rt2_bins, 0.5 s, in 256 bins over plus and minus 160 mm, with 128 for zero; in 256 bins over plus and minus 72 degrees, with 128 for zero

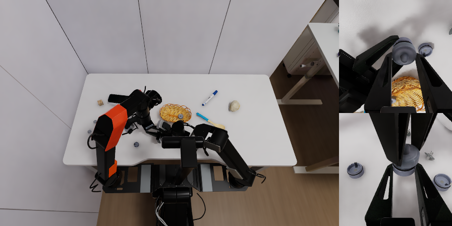R 231 144 54, 27 95 -16, 96 -27 0, 26. L 234 150 85, 0 0 -100, 84 55 0, 29. Camera -167 38 937, 49 -1 -87, 0 -100 1

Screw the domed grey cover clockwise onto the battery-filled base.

0 128 128 127 128 128 128 254 128 128 120 128 128 128 255
